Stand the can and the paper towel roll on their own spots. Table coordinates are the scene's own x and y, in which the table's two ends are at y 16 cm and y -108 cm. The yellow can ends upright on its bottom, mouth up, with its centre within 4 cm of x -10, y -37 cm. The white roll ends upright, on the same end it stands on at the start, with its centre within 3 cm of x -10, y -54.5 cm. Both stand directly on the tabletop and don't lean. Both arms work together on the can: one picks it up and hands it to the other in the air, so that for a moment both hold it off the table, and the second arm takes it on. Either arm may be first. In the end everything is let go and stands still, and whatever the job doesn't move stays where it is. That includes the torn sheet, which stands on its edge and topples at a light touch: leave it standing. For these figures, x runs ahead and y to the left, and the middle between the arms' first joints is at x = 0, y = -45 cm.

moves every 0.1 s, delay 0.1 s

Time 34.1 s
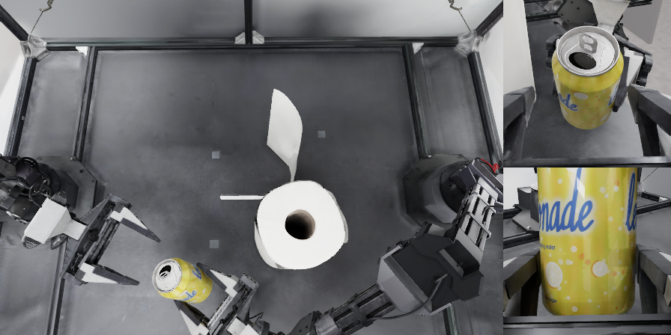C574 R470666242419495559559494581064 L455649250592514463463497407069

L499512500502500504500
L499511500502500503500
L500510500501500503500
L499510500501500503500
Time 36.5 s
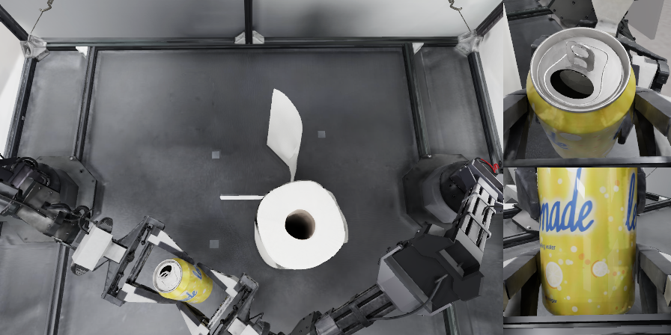C574 R471667242419495559559494580064 L470657241591517463462499407064

L501507500
L501507500
L501507500
L501507500
L501507500
L501507500
L501507500
L501507500
L501507500
L501507500
L501507500
L501506500
L501505500
L500505500
R499498501 L500505500
R499498501 L500504500
L500504500
L500504500
L500505500
R499498501 L500505500
L500505500
L500504500
L500504500
L500505500
R500499500500500500514 L500505500
R500499500500500500507 L500504500
R499498501500500500506 L500504500
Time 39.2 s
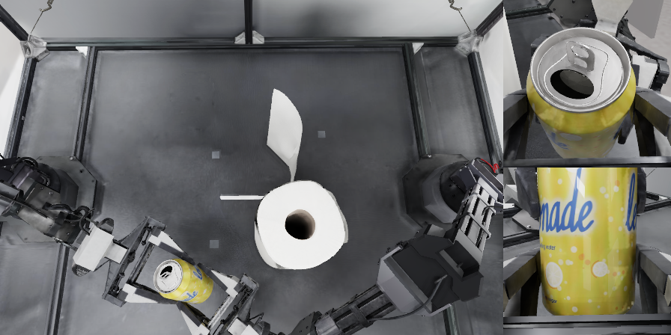C574 R470667242419495558559494581068 L470658241591518463462499407064

L500502500
R503500498 L500503500
R503500497 L500502500
R511500491
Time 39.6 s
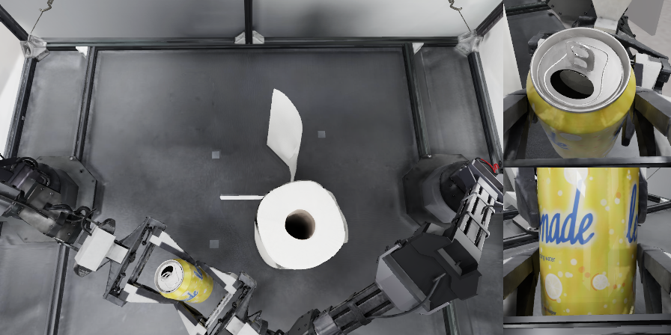C574 R470666243419495558559493581069 L470658241591518463463499407064

R519501484
R529502477
R537503468
R530499473
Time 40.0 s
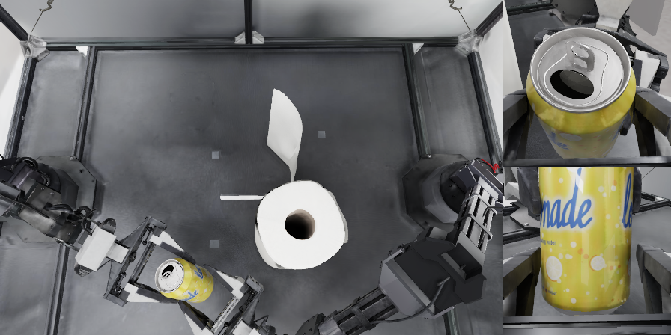C574 R476668239420495559559492580069 L470658242591518463463499407064

R527493477
R526488480
R529481480 L504506509502499504490
R532476476 L508511518504498509490
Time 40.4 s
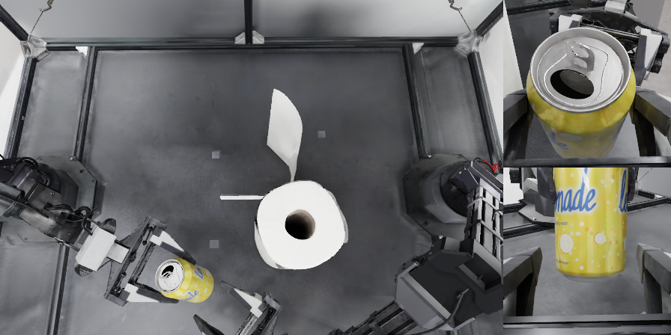C574 R483665232420494559559493580069 L470659241591520463462499407064

R525482481 L514515530506496513490
R515490489 L515516535508495514490
R508498496 L513513530507496512490
R507499499 L510518525506497510490
